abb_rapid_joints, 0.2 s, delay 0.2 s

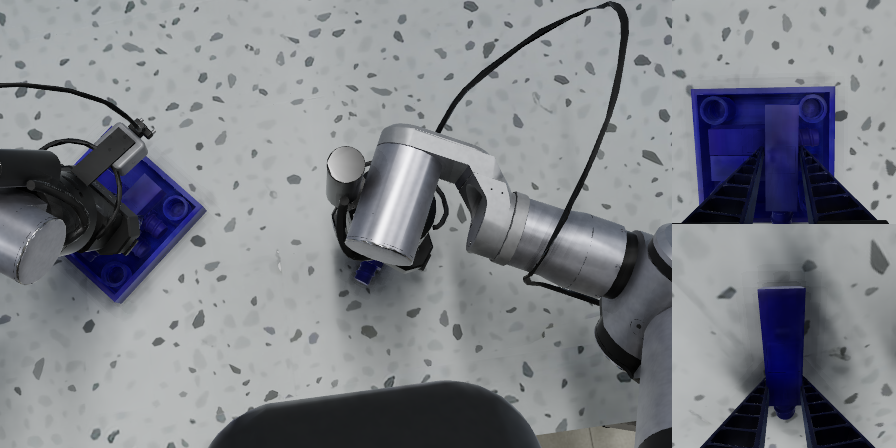R joints -46 -32 53 -100 -50 92 11, 292 -88 20, 0 0 -100, -59 -81 0, 30. L joints -24 46 -21 -105 52 81 105, 382 213 64, 23 -26 -94, -75 -66 0, 37. Camera 167 -18 1012, 17 -2 -99, -14 -99 0
T_ROB_R: MoveAbsJ [-45.9,-32.1,53.4,-99.6,-49.5,91.6,10.5], vmax, fine, tool0;
T_ROB_R: g_MoveTo 29.6;
T_ROB_L: MoveAbsJ [-24.2,46.0,-20.5,-105.2,52.0,80.7,104.8], vmax, fine, tool0;
T_ROB_L: g_MoveTo 37.1;

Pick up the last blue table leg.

T_ROB_R: MoveAbsJ [-46.5,-32.4,52.6,-101.5,-50.5,93.5,11.5], vmax, fine, tool0;
T_ROB_R: g_MoveTo 14.8;
T_ROB_L: MoveAbsJ [-24.4,47.0,-19.5,-106.8,53.6,82.5,104.3], vmax, fine, tool0;
T_ROB_L: g_MoveTo 34.2;
